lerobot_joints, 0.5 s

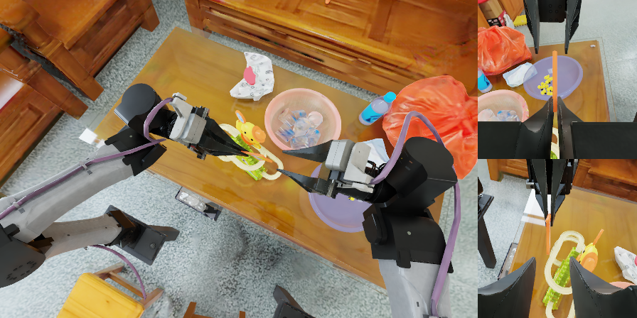R joints 21 90 86 -16 -74 -31, 311 -25 574, -9 99 -10, 97 11 21, 35. L joints -16 78 57 28 68 4, 300 61 555, 10 -99 4, -98 -11 -19, 4. Camera 151 -3 986, 29 14 -95, 44 -90 0
{"right_j1.pos": 20.7, "right_j2.pos": 90.2, "right_j3.pos": 85.9, "right_j4.pos": -15.6, "right_j5.pos": -73.8, "right_j6.pos": -31.4, "right_grip.pos": 40, "left_j1.pos": -15.9, "left_j2.pos": 77.7, "left_j3.pos": 56.8, "left_j4.pos": 28.0, "left_j5.pos": 68.0, "left_j6.pos": 4.0, "left_grip.pos": 4}

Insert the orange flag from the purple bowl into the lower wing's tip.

{"right_j1.pos": 21.0, "right_j2.pos": 90.4, "right_j3.pos": 85.8, "right_j4.pos": -16.0, "right_j5.pos": -73.4, "right_j6.pos": -31.0, "right_grip.pos": 40, "left_j1.pos": -15.9, "left_j2.pos": 77.7, "left_j3.pos": 56.8, "left_j4.pos": 28.1, "left_j5.pos": 68.0, "left_j6.pos": 4.0, "left_grip.pos": 0}
